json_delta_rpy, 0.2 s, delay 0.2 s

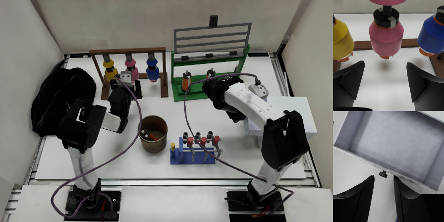R 302 -270 147, 26 -72 -65, -94 -35 2, 32. L 487 194 105, 99 -7 -8, -7 -100 1, 73. Camera -178 14 954, 52 1 -85, 0 -100 -2

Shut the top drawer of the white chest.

{"right": {"position": {"x": -0.7, "y": -14.8, "z": -0.4}, "rotation": {"roll": -1.7, "pitch": -0.5, "yaw": -1.6}}}
